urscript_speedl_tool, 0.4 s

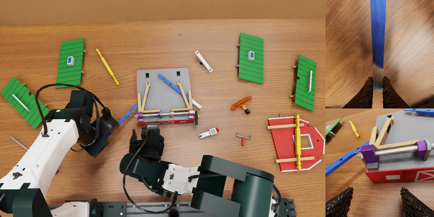R -69 745 190, -21 46 86, 97 23 11, 60. L -222 726 142, -1 100 -3, 75 -1 -66, 11. Camera 789, 0 94 35, 100 0 0

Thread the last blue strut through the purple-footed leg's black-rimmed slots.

speedl(in_tool([0.000, 0.000, 0.000, 0.00, 0.00, 0.00]), a=5) # right
rq_move(100) # right
speedl(in_tool([0.015, 0.000, 0.000, 0.00, 0.00, 0.00]), a=5) # left
rq_move(255) # left
